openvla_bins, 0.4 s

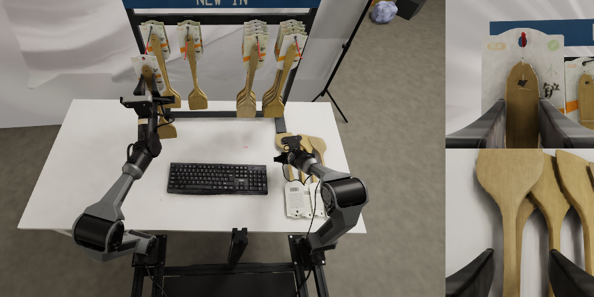R 308 36 1073, 18 -1 98, 98 -10 -18, 44. L -232 -217 754, -4 -98 18, 100 -4 3, 27. Camera 1016, 0 -51 -86

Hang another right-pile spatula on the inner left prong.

128 132 138 128 128 128 111 128 126 130 127 128 128 0
